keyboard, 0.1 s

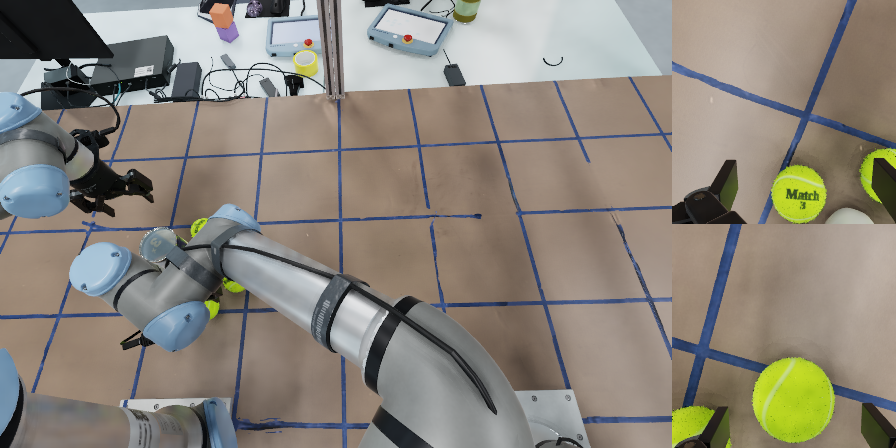R -358 717 127, 0 100 0, -94 0 -33, 88. L -525 643 349, 0 100 0, 93 0 38, 88. Camera 784, -5 91 41, 100 6 0

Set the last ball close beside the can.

R> d1 r9 s2
